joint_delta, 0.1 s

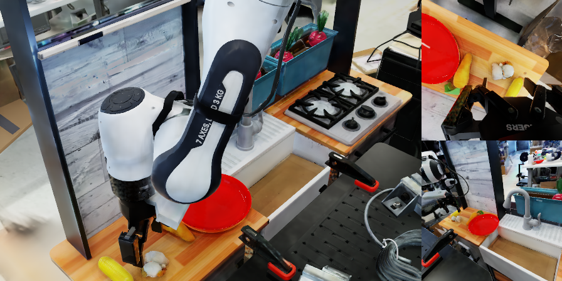R joints 2 55 17 -107 -40 156 23, 530 214 69, -2 -2 -100, -45 89 -1, 83. Camera 11 557 810, 56 -55 -62, -70 -71 0

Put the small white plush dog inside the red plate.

R490487496471482532497501
